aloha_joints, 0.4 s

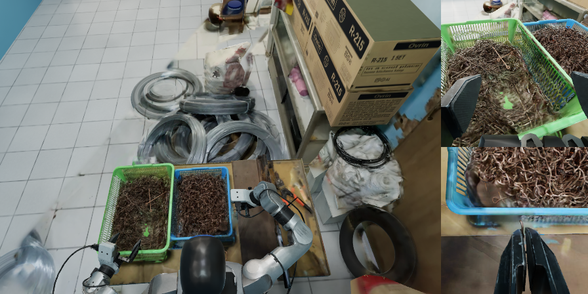R joints -69 -72 45 -9 38 40 76, 272 -111 91, -2 57 -82, 100 -1 -4, 2. L joints 15 45 92 -43 -36 81 -79, 163 286 151, 89 -36 -28, -35 -93 6, 82. Camera -99 -47 1057, 57 -1 -82, -6 -100 -3
[0.265, 0.781, 1.610, -0.755, -0.635, 1.408, -1.385, 1.00, -1.204, -1.248, 0.779, -0.150, 0.661, 0.700, 1.322, 0.02]

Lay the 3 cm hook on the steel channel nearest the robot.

[0.265, 0.781, 1.610, -0.755, -0.635, 1.408, -1.385, 1.00, -1.012, -1.438, 0.720, -0.298, 0.664, 0.452, 1.355, 0.00]
